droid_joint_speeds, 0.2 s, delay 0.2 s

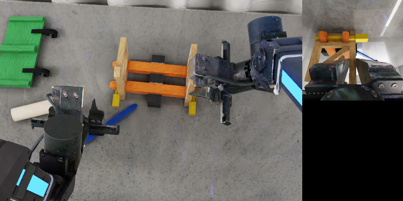R joints 6 143 100 -38 -47 -78, 466 -83 84, 4 72 -69, -100 6 1, 14. L joints -17 131 39 57 -11 -5, 437 148 68, 84 -7 -54, 8 100 1, 34. Camera 163 2 834, 35 1 -94, 2 -100 0

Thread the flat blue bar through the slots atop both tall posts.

[0.00, 0.00, 0.00, 0.00, 0.00, 0.00, 1.00, 0.16, -0.35, 0.07, -0.95, 0.34, 0.50, 0.50]
